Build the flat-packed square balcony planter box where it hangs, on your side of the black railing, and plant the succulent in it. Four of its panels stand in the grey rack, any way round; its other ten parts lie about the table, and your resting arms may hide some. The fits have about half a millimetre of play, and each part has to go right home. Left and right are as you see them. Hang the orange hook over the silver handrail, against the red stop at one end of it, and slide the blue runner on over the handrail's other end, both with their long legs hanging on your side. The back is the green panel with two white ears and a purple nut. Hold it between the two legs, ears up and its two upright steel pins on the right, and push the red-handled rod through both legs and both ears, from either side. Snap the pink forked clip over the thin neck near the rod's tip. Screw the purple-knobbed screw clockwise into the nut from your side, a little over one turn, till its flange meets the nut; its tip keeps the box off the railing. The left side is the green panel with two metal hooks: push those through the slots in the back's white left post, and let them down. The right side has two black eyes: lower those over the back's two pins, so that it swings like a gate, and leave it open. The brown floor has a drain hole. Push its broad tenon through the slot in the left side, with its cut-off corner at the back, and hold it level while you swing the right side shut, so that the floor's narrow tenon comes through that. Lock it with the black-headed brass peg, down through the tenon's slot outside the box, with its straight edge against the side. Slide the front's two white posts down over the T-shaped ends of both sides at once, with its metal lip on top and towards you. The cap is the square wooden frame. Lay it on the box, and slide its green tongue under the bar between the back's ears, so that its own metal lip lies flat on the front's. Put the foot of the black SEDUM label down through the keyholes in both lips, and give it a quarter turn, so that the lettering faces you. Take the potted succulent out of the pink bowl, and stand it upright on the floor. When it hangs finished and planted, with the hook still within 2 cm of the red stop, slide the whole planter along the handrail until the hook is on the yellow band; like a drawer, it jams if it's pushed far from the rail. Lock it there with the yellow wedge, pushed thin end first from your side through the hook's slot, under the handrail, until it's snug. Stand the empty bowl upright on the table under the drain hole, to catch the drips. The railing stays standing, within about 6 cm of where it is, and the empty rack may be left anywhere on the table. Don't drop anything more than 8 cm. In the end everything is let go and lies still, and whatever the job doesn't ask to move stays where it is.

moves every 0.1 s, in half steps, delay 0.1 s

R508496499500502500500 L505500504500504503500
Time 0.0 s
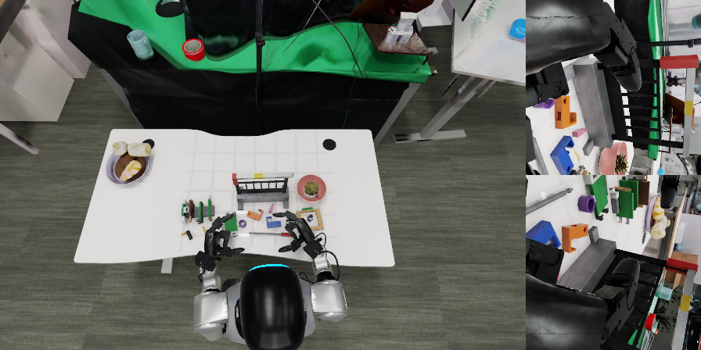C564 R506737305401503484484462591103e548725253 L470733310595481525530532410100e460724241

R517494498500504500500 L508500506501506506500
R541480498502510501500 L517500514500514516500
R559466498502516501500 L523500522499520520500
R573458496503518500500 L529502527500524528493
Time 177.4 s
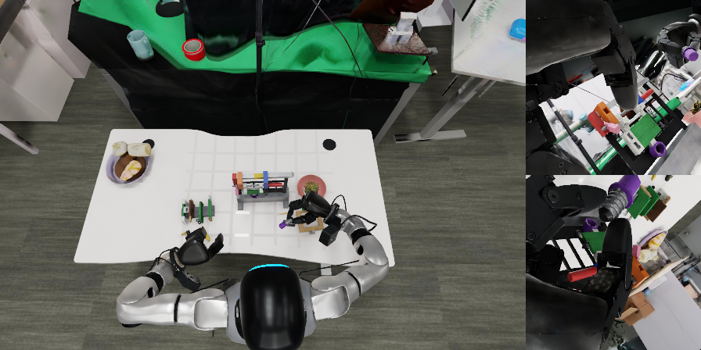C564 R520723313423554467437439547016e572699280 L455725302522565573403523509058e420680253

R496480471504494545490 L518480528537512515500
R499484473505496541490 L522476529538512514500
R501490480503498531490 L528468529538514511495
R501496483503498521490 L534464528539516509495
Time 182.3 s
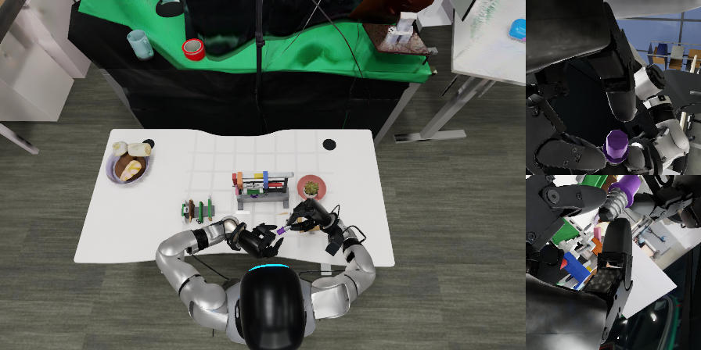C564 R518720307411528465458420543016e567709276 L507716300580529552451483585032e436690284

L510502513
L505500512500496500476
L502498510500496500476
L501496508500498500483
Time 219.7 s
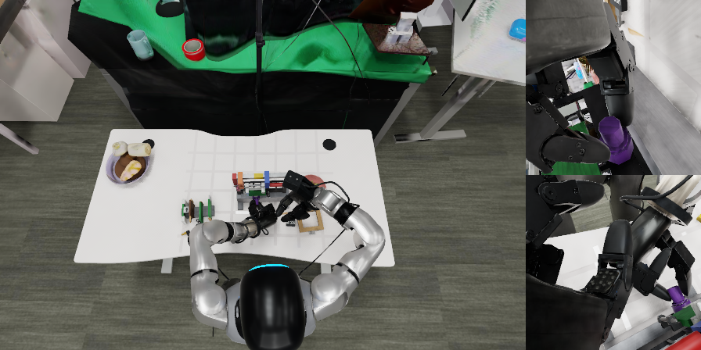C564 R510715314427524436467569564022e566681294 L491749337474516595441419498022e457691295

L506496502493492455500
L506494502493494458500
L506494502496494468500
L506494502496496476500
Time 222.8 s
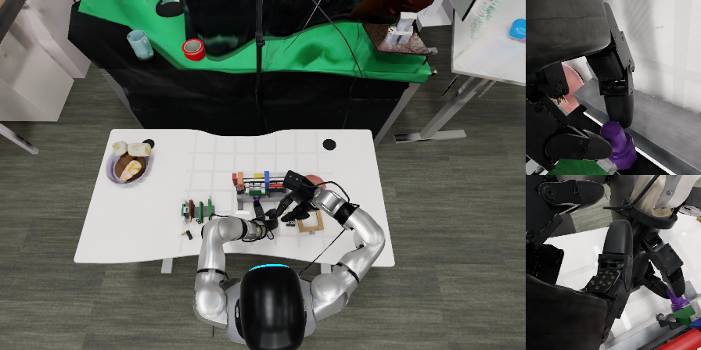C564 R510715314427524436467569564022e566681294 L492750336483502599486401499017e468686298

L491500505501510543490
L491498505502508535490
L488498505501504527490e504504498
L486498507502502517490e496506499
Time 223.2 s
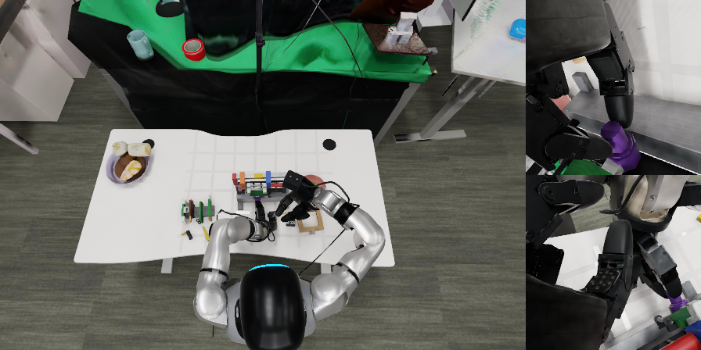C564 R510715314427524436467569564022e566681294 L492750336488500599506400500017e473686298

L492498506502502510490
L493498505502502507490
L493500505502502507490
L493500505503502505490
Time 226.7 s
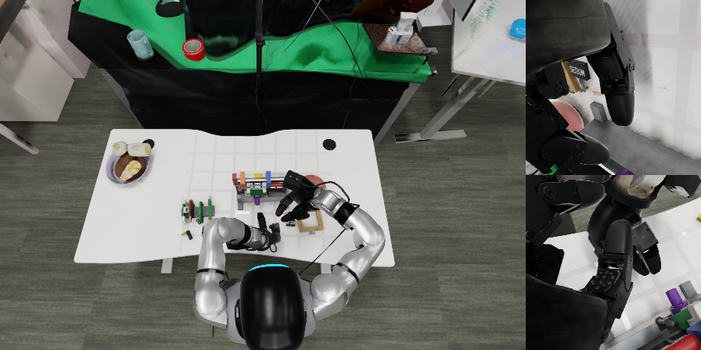C564 R510715314427524436467569564023e566681294 L495752324487518598489402516023e467686298

L536506460472496458500
L535498464473496457500
L534494466475494455500
L530488470478494455500
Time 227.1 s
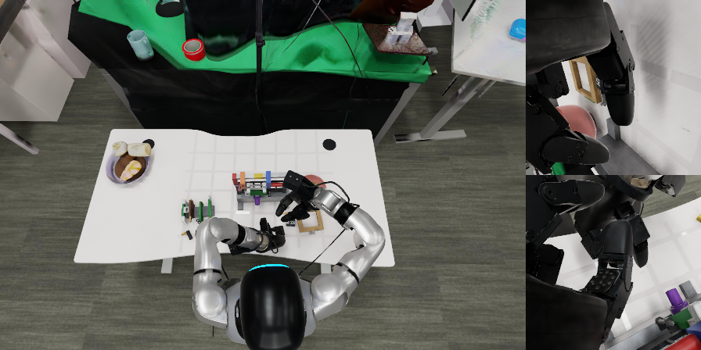C564 R510715314427524436467569564023e566681294 L499752319489534593467410529023e462686298

L527486473479492454500
L514484480480488455500
L503484484483486455500
L475492492485478462500
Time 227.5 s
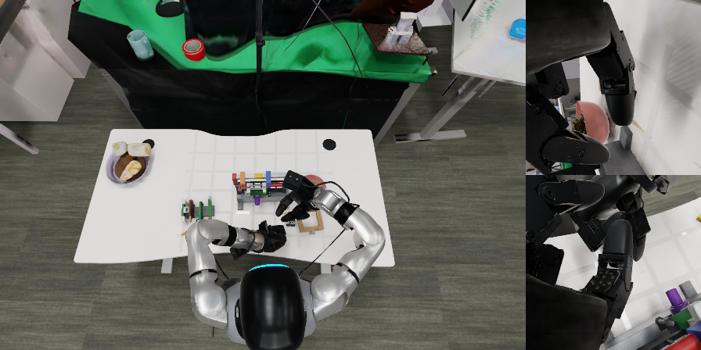C564 R510715314427524436467569564023e566681294 L501750316492546588445424535023e455687296

L456500497487472468500
L442510501491470480500
L438514503492470488500
L448514500494474492500
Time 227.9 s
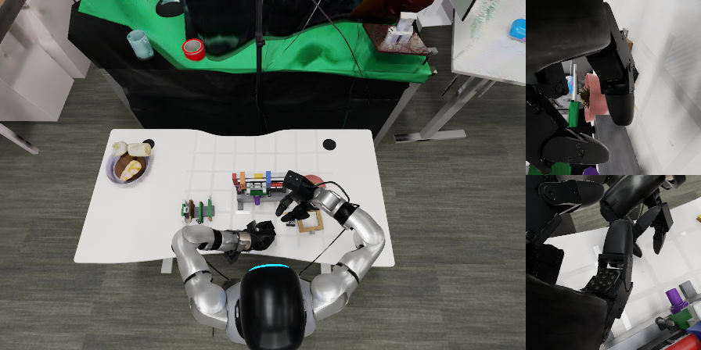C564 R510715314427524436467569564023e566681294 L491750317484553583429435528023e446688292

L439514504494470495500
L432516506495468496500
L440512507495470496500
L441506511498470496500
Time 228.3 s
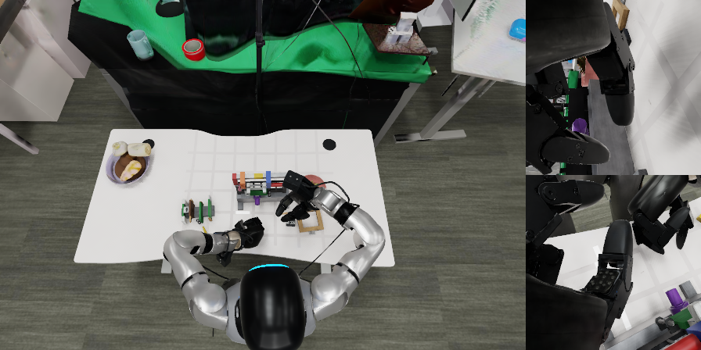C564 R510715314427524436467569564023e566681294 L480752320470555578425436516023e441689289

L437502516499466494500
L450500513499472494500
L452490520503470490500
L447480526509466486500
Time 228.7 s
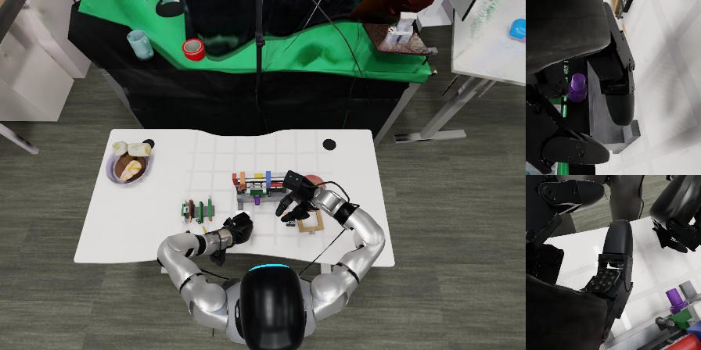C564 R510715314427524436467569564023e566681294 L470753323457555572423436503023e437689286

L459484521507472488500
L465476526510474485500
L463468532512472479500
L454454540517468473500
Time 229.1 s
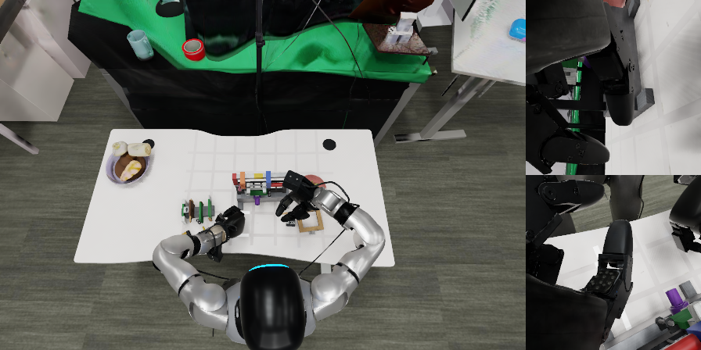C564 R510715314427524436467569564023e566681294 L462749328449554567420441486023e434688283

L458450541521468468500
L465450539524474465500
L468450536525476464500
L468458526526482462500
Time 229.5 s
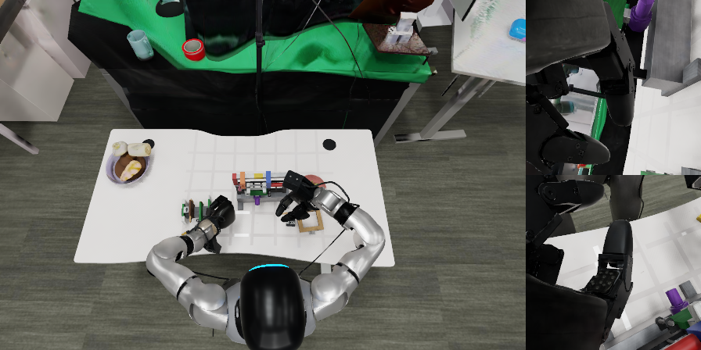C564 R510715314427524436467569564023e566681294 L455741335447555565416458467023e431687280

L470468517525486461500
L476500491521494460500
L482522475516498462500
L488522474513500472500
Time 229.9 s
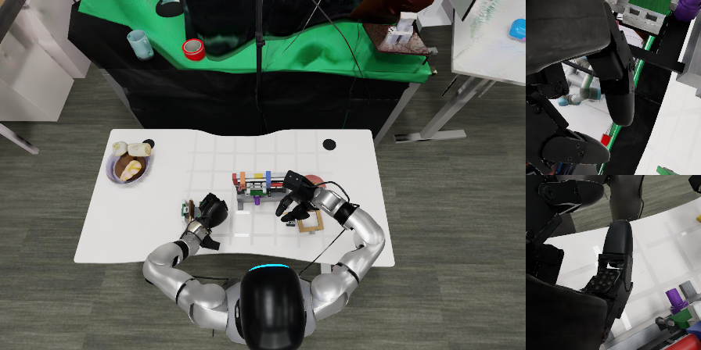C564 R510715314427524436467569564023e566681294 L450739335455559568411481458023e429690276

L495516481508502481500
L501516480506502487500
L501522477502502488500
L501518480501500490500
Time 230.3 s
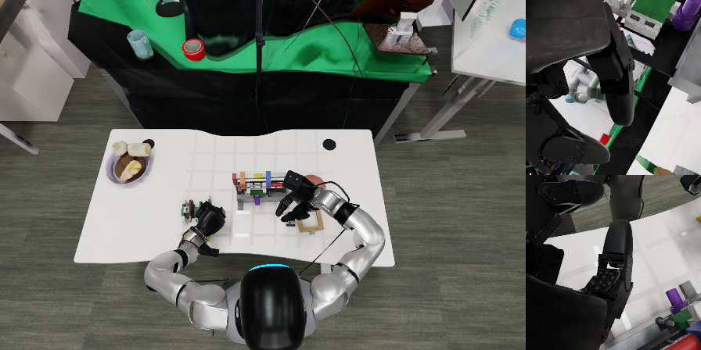C564 R510715314427524436467569564023e566681294 L449744330463561570409492459023e429694272

L498514483501500493500
L500512484501500493500
L502512486501500493500
L499510486501500493500
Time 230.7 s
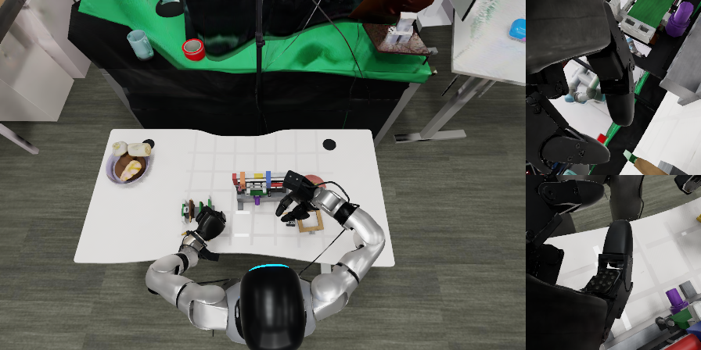C564 R510715314427524436467569564023e566681294 L449746327466562571408495460023e429697271

L499510486
L499510486
L501506490
L501504493
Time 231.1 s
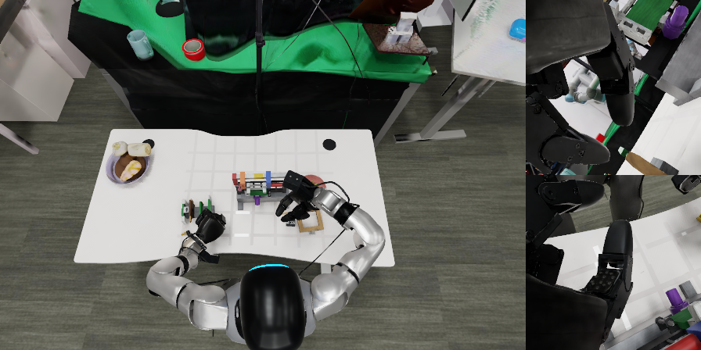C564 R510715314427524436467569564023e566681294 L449748326468562571408497461023e429698270

L499502494
L499502494
L499502494
L499502494
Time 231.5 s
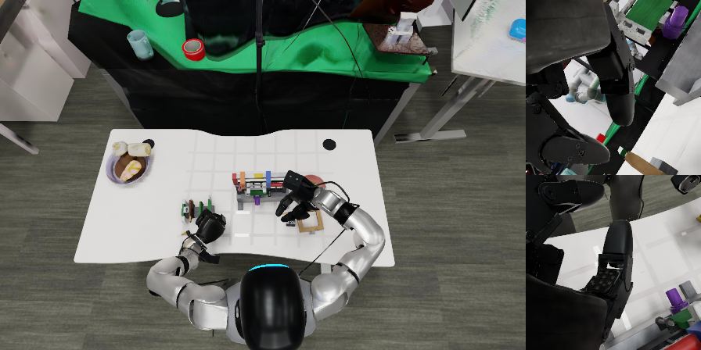C564 R510715314427524436467569564023e566681294 L449748325468562571408497461023e429698270

hold
hold
hold
hold
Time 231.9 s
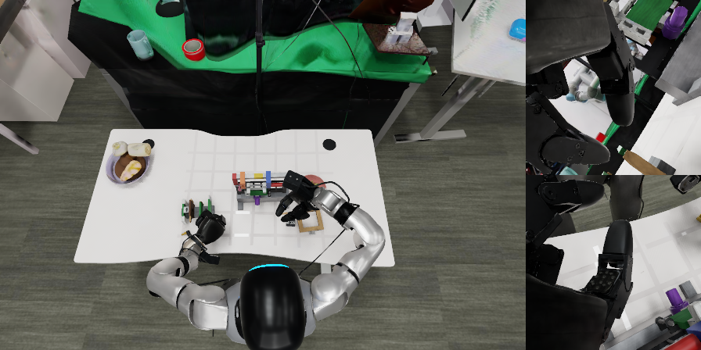C564 R510715314427524436467569564023e566681294 L449748325468562571408498460023e429698269

hold
L496506507498500499495
L493510515498500499495
L485520524498500499493
L483524530500500500495
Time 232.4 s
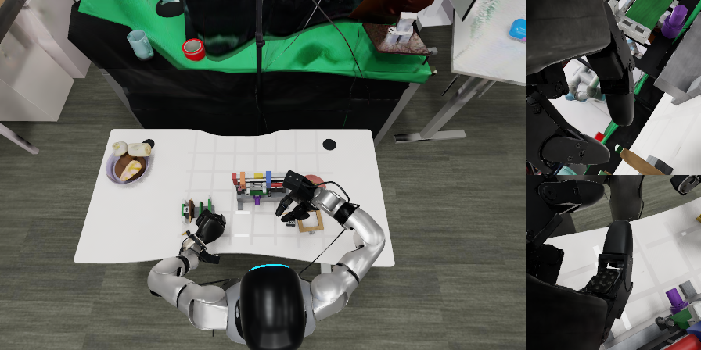C564 R510715314427524436467569564023e566681294 L449749326469563571408499461023e430699270

L487516525
L486512520
L487508518
L493506515502498501482
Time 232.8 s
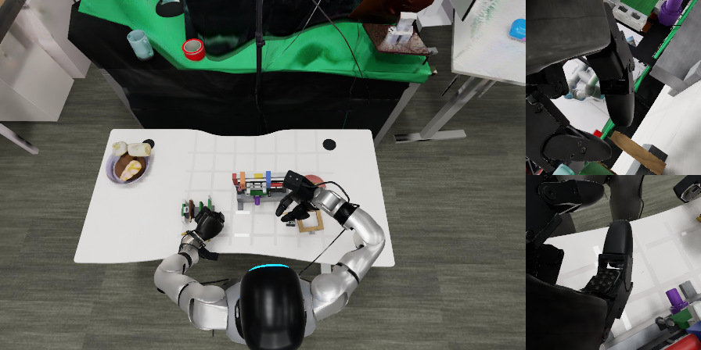C564 R510715314427524436467569564023e566681294 L447752329469563571408499461020e433702272

L492502509500498503482
L496498507502498501490
L498498506
L499498504
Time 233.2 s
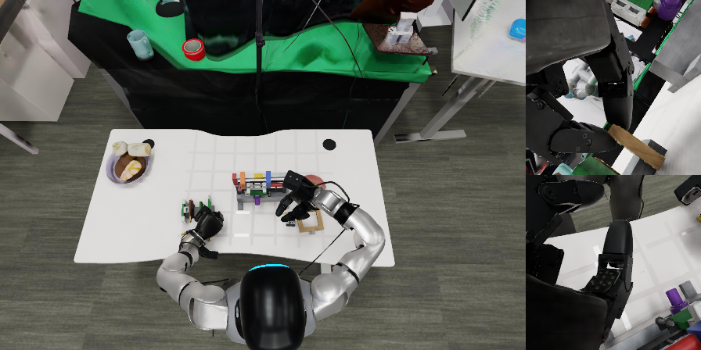C564 R510715314427524436467569564023e566681294 L446753330469563571408499461006e434703272

L499498504
L499498504
L497498503
hold
hold
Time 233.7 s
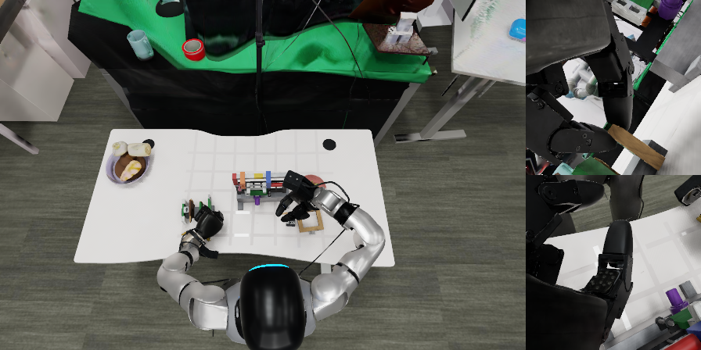C564 R510715314427524436467569564023e566681294 L446753331468563571408499460006e434703273

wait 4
L500500500498500499498
L500500500500500497498
L500492500
L500482500
L501476498
L503476500
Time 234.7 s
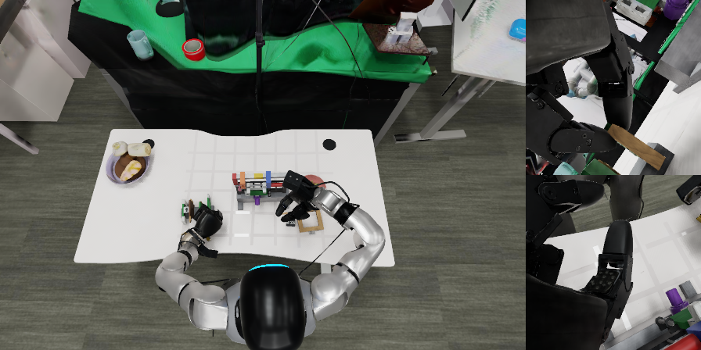C564 R510715314427524436467569564023e566681294 L446751331469564571409500460006e433702273

L504480498
L510482498
L514490496500506497498
L511496496
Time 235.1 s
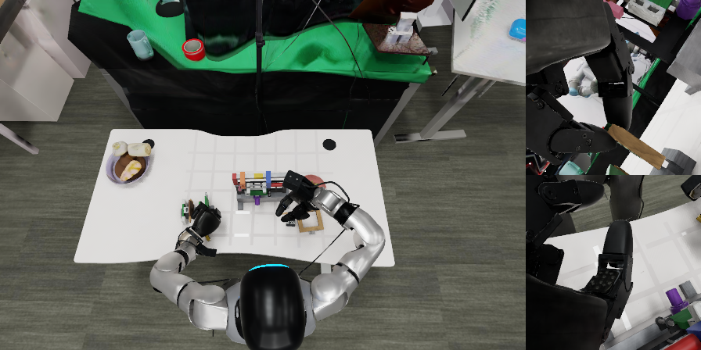C564 R510715314427524436467569564023e566681294 L445747331467563570409499458006e431699272

L510500498
L510502498
L510502498
L510502498
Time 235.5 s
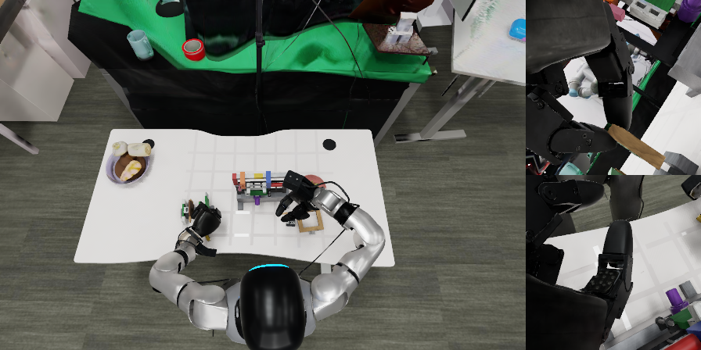C564 R510715314427524436467569564023e566681294 L445747331468563571409500459006e430698272

L508502496
L507502498
L504502498
hold
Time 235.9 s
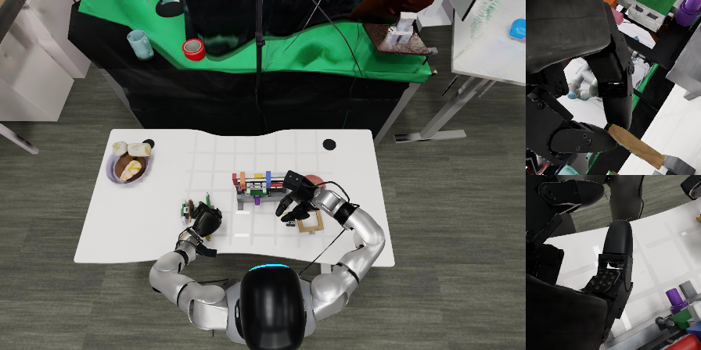C564 R510715314427524436467569564023e566681294 L446747331469563571408500460006e430698272

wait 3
R503510503503500503500 L506492499500500497498
R506518505 L511484499499500494498
R516546508510500506500 L524474499499504489498
R526566509513498506500 L533466501503506484498
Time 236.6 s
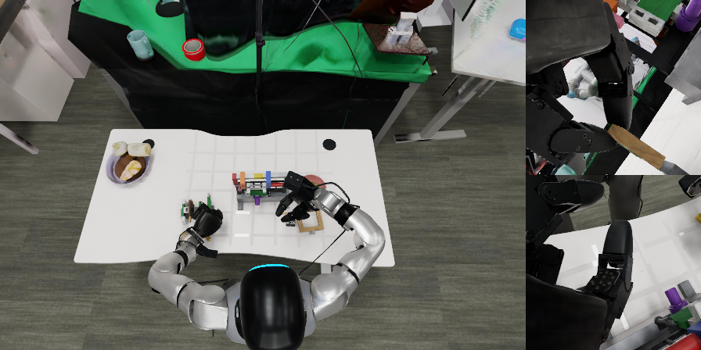C564 R510717314427524436466568565023e566683293 L447746330471565571408502461006e430698272

R522554505513496506500 L529472503503506487498
R517552496518490507500 L534460500503510490498
R514562480519484511500 L538442501504514493498
R514562477517482511500 L538440498502514494498
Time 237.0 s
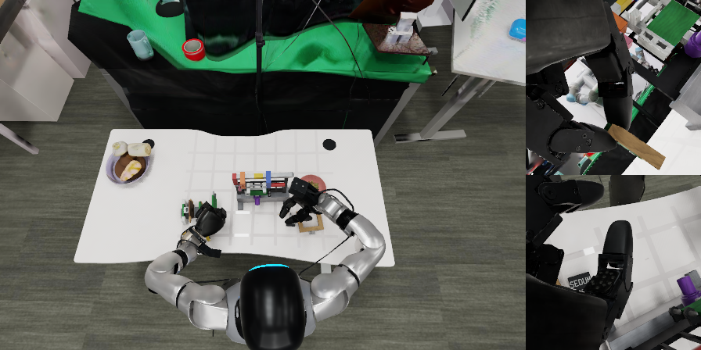C564 R514727314427526436461561569023e568688291 L452740330479565573407509465006e428695271

R494546476520478517500 L526464488495512509498
R476534472522474521500 L510482479488508524498
R458524475527476527500 L523506467480506527498
R450516485531480528500 L544526456471504522498
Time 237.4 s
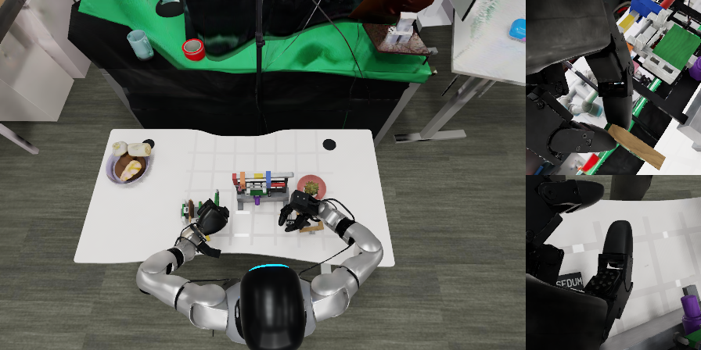C564 R514736309433526431447549569023e568694288 L455734329479566572405502470006e426688271

R452512499530490523500 L570528457475506508498
R460512508530498517500 L579516465483506499498
R467514511527502515500 L581506471489506491498
R470520511528506513500 L579488480496504492498
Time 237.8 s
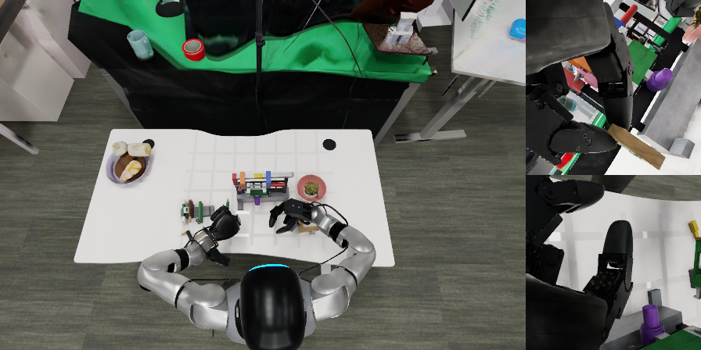C564 R506739309433529431438529573023e565700288 L466738322477574563404493474006e427688273

R474526512528510510500 L578472484501502493498
R478526510526512509500 L577464489505502494498
R477526509529514512500 L564452496510496501498
R475526508530518514500 L548448501515494504498
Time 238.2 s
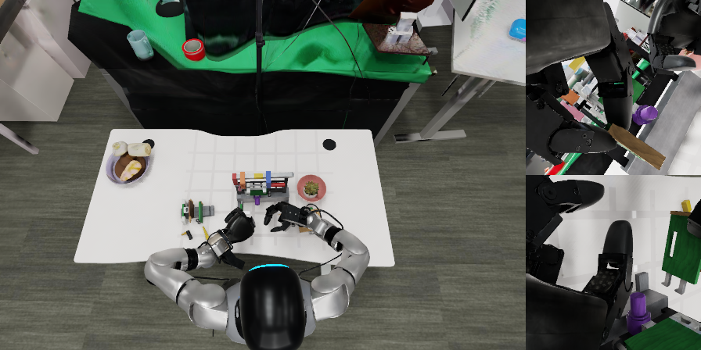C564 R501744311427536441442513580023e562705286 L479735320480575563403496474006e430691276

R482518503521512512500 L529456503512494505498
R480510502518516515500 L517470501510496503498
R477506502522520521500 L512476502507496504498
R472500500522524526500 L512480502507498501498
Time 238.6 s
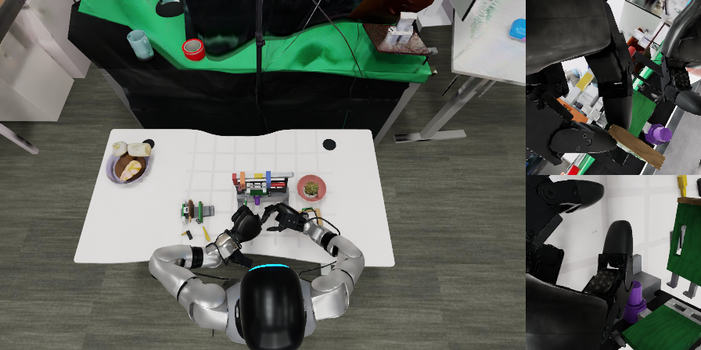C564 R498748313419537455450496587023e559710284 L483729321474571566405494470006e432691279

R475492502521526528500 L508486499
R482486503515526528500 L507492498
R486484501511524525500 L507494498
R493486499509520520500 L507494498
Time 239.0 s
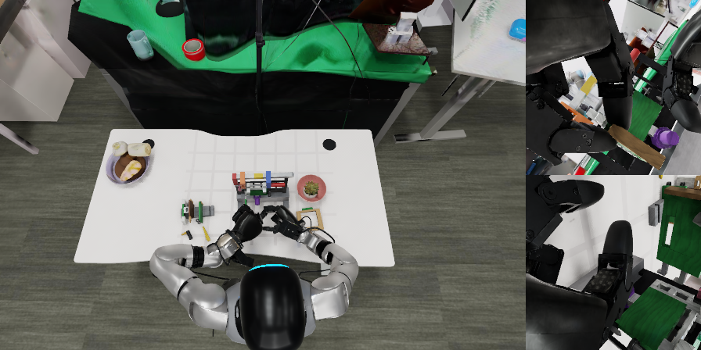C564 R493747315408527474468480592023e556715280 L484728321473569567405493468006e432691280

R494486498506518521500 L507494498
R493486496506520521500 L505496497
R495490496504516517500 L504496498
R495494493503512513500
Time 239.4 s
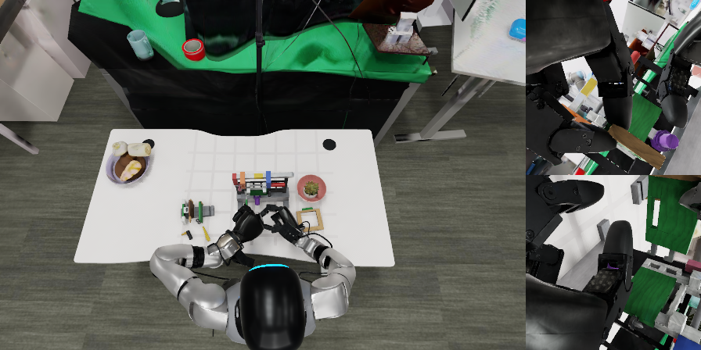C564 R492744317402517488483472595023e554717277 L484727321474569568405494469006e432691280

R496496492501508511500
R495498488499504507500
R495500488
R492502485
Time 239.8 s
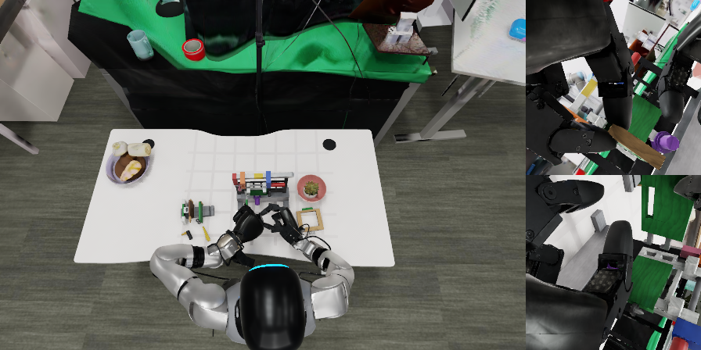C564 R493743318401513495491470595023e553719276 L485727321474569568405495469006e432691280

R492502485
R492504485
R492504485
R493502486
R493500489
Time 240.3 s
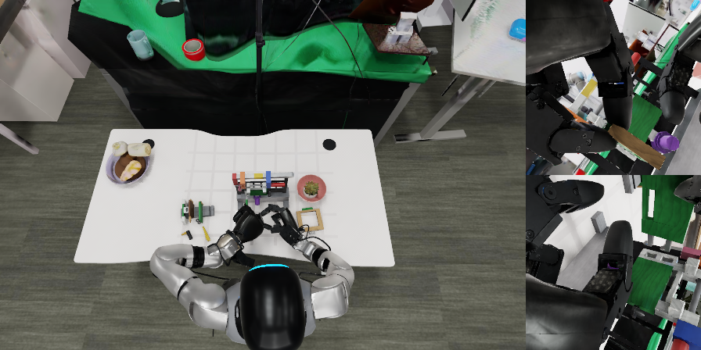C564 R492744318401513494491470595023e553719276 L485727321474569568405495469006e432691280

R497500495
hold
hold
hold
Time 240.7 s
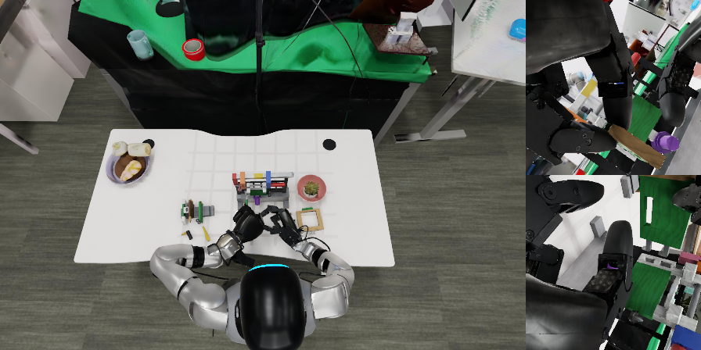C564 R492743317401512493490470595023e553719276 L485727321474569568405495469006e432691280

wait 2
L499502504
L501502506503502500498
L498504512508502499498
L496506515513502500498
L495504512510500501498
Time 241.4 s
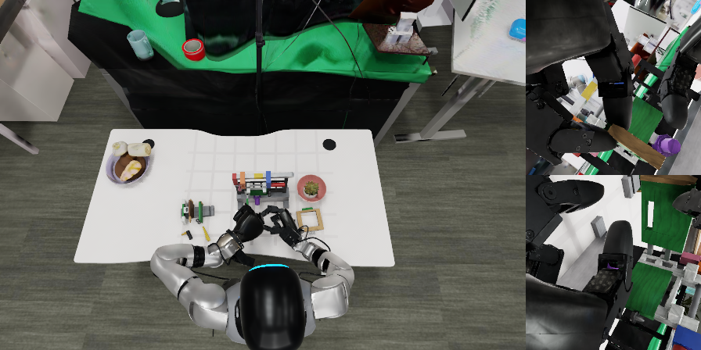C564 R492744317401512493490471595023e553719276 L485727321475567570405496470006e433692280

L495504509507500501498
L496504507506500499498
L496504505
L497504503
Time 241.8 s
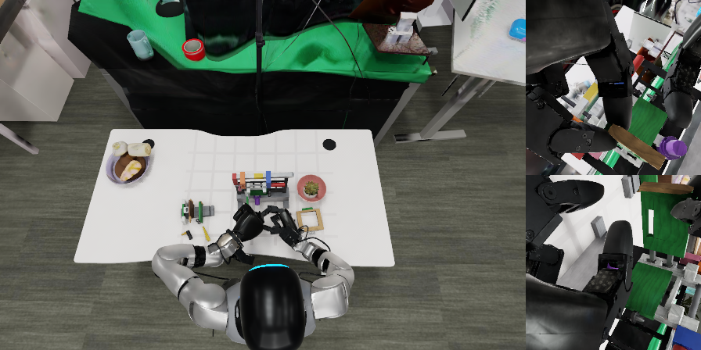C564 R492744317401512493490471595023e553719276 L485727323476564573404497471006e433693280

L496504502
L496504502
L497504500
L497502500
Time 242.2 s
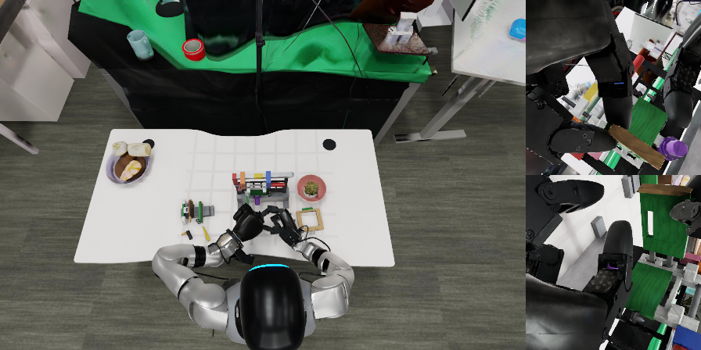C564 R492744317401512493490471595023e553719276 L485727323476563574404498471006e433693280

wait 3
L497500500
hold
L497500503
L499500507
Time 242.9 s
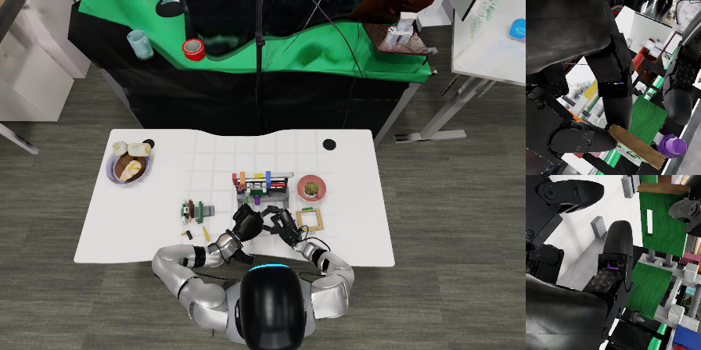C564 R492744317401512493490471595023e553719276 L484728323476563574404498471006e433693280

L499500510
L498502512
L501500511
L501498511
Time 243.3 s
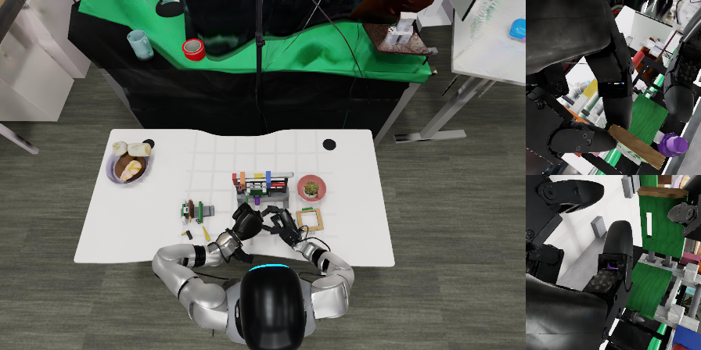C564 R492744317401512493490471595023e553719276 L484728324476563574404498471006e433693280

L501498508
L499498504
hold
hold
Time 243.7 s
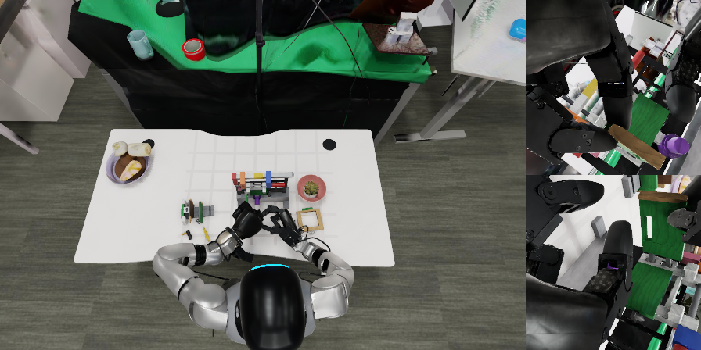C564 R492744317401512493490471595023e553719276 L484728325476563574404498471006e433693280

hold
L499498507
L500498513502500501498
L499500517
L499500520
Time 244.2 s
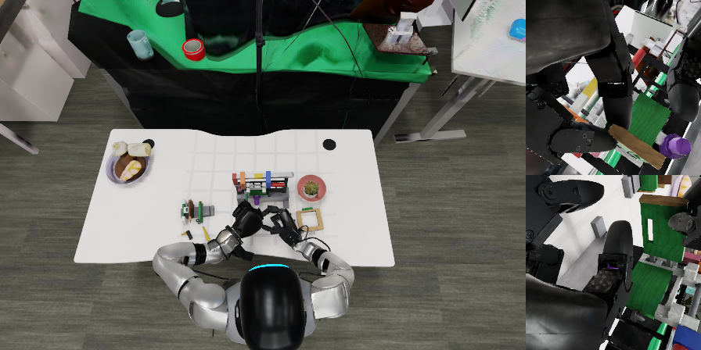C564 R492744317401512493490471595023e553719276 L484728326476563574404497471006e434693281

L498500514
L498500512500502500498
L498500512
L498500509500504500498
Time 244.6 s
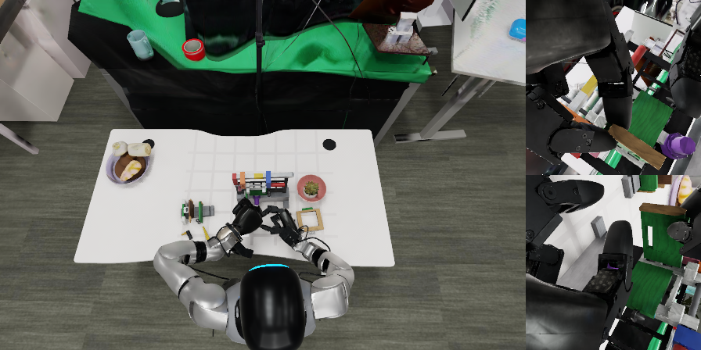C564 R492744317401512493490471595023e553719276 L484728328476563574404497471006e434692281

L496502505502504501498
L497504503
L497506503
L497508500500496500498
